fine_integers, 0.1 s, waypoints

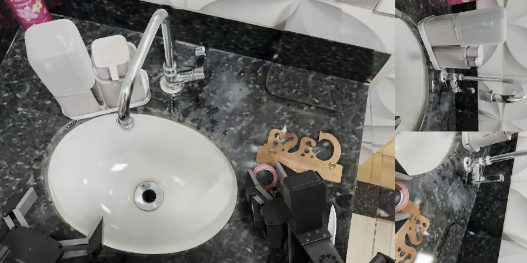R 377 -46 53, 73 43 -53, 51 -86 0, 41. L 256 231 100, 95 -13 -28, -13 -99 2, 107. Camera 164 13 750, 35 9 -93, 26 -97 0
37715,-4615,5336,-24501,-6747,-13630,4118,25601,23074,9959,24351,-1392,18335,10660

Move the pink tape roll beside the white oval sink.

30405,-4828,4255,-23945,-7672,-13318,2794,25601,23074,9959,24351,-1392,18335,10660
